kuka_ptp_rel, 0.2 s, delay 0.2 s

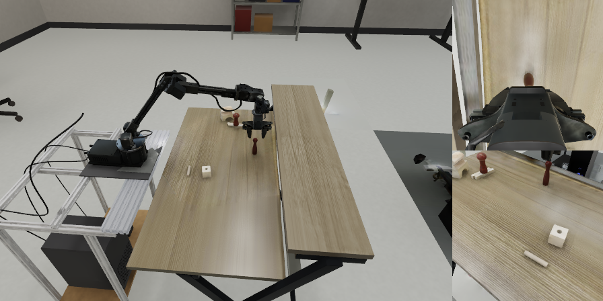R joints 9 37 -29 2 81 95, 436 72 93, 1 2 -100, -100 -5 -1, 37. Camera 399 -737 671, -7 77 -63, 100 8 -1

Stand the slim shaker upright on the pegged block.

PTP_REL {A1 0.08, A2 0.21, A3 0.12, A4 0.02, A5 -0.31, A6 0.02}
GRIP(38.4)
